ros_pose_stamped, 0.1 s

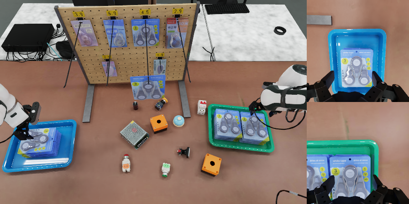R 505 -560 115, 0 -4 -100, -12 -99 4, 89. L 385 545 185, 0 0 -100, -100 -8 0, 89. Camera -4 -2 1010, 55 0 -84, 0 -100 0
right_pose: {position: {x: 0.5049, y: -0.5596, z: 0.1150}, orientation: {x: 0.998, y: -0.059, z: 0.003, w: 0.020}}
right_gripper: {position: 0.0894}
left_pose: {position: {x: 0.3845, y: 0.5449, z: 0.1849}, orientation: {x: 0.735, y: -0.678, z: 0.000, w: 0.002}}
left_gripper: {position: 0.0889}

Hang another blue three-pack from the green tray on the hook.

right_pose: {position: {x: 0.5054, y: -0.5482, z: 0.1198}, orientation: {x: 0.998, y: -0.059, z: 0.001, w: 0.001}}
left_pose: {position: {x: 0.3840, y: 0.5449, z: 0.1858}, orientation: {x: 0.735, y: -0.678, z: 0.000, w: 0.002}}
